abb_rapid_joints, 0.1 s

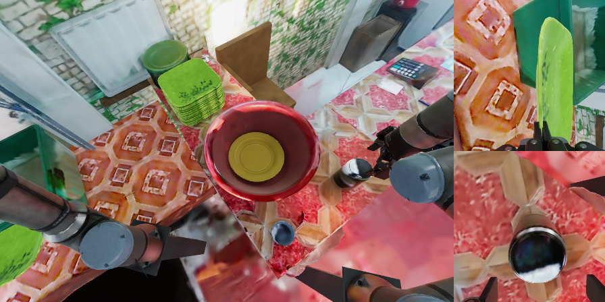R joints -65 -77 -126 -64 94 124, 390 -334 372, 1 9 -100, -99 17 0, 87. L joints 80 -80 -125 -99 58 52, -185 697 383, 56 44 -70, 55 44 71, 4. Camera 72 3 962, 43 18 -88, 20 -97 -10
T_ROB_R: MoveAbsJ [-65.3,-76.8,-126.3,-63.9,94.1,124.3], vmax, fine, tool0;
T_ROB_R: g_MoveTo 87.3;
T_ROB_L: MoveAbsJ [79.9,-79.9,-125.0,-99.1,58.3,51.6], vmax, fine, tool0;
T_ROB_L: g_MoveTo 3.8;

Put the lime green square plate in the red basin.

T_ROB_R: g_MoveTo 87.4;
T_ROB_L: MoveAbsJ [80.1,-77.9,-121.8,-104.3,58.4,51.7], vmax, fine, tool0;
T_ROB_L: g_MoveTo 0.0;
